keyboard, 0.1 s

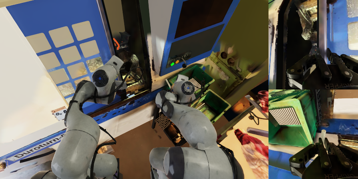R 251 891 586, 1 84 54, -91 23 -34, 11. L -132 682 619, 7 65 76, -99 13 -3, 24. Camera 1164, -2 83 55, 100 3 0

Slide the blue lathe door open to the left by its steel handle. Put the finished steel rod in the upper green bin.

R> d11 r7 w3 k1 l1 x11 L> a11 s5 x24
